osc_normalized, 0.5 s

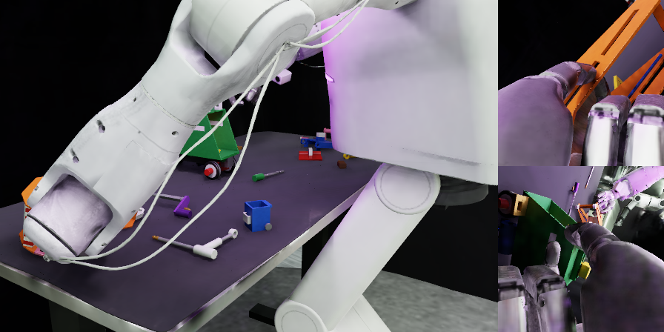R 484 -113 182, -49 69 -53, -82 -15 56, 14, tips -36 -84 196, -33 -102 194, -18 -75 99, 1 -78 91, 19 -87 80. L 419 462 90, 51 -83 21, 34 -3 -94, 2, tips -37 90 190, -37 99 190, -17 75 101, 3 76 93, 21 82 84. Camera -227 922 338, 54 -80 -26, -83 -56 0

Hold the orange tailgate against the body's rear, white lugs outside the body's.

[0.000, 0.000, 0.000, 0.000, 0.000, 0.000, -0.63, -0.065, 0.158, 0.045, -0.071, -0.183, 0.051, 0.000, 0.000, 0.000, 0.000, 0.000, 0.000, 0.000, 0.000, 0.000, 0.000, -0.001, 0.109, 0.000, 0.000, 0.000, 1.00, 0.000, 0.000, 0.000, 0.000, 0.000, 0.000, 0.000, 0.000, 0.000, 0.000, 0.000, 0.000, 0.000, 0.000, 0.000]
